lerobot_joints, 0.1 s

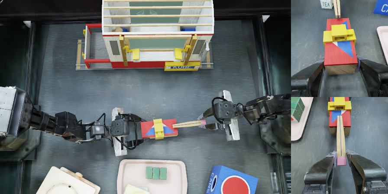R joints -12 -19 72 -43 -20 31, 8 -165 79, -8 79 -61, 100 10 -1, 15. L joints -6 21 51 -14 -51 6, -7 17 34, 7 -92 -39, -100 -8 0, 52. Camera -147 20 976, 26 -1 -96, -2 -100 0
{"right_j1.pos": -11.9, "right_j2.pos": -19.3, "right_j3.pos": 72.2, "right_j4.pos": -42.7, "right_j5.pos": -20.0, "right_j6.pos": 31.0, "right_grip.pos": 25, "left_j1.pos": -6.0, "left_j2.pos": 21.2, "left_j3.pos": 50.8, "left_j4.pos": -13.9, "left_j5.pos": -51.2, "left_j6.pos": 5.7, "left_grip.pos": 86}

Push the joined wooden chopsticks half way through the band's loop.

{"right_j1.pos": -11.9, "right_j2.pos": -19.1, "right_j3.pos": 70.9, "right_j4.pos": -47.0, "right_j5.pos": -18.4, "right_j6.pos": 35.5, "right_grip.pos": 0, "left_j1.pos": -6.0, "left_j2.pos": 21.2, "left_j3.pos": 50.8, "left_j4.pos": -13.9, "left_j5.pos": -51.2, "left_j6.pos": 5.7, "left_grip.pos": 17}
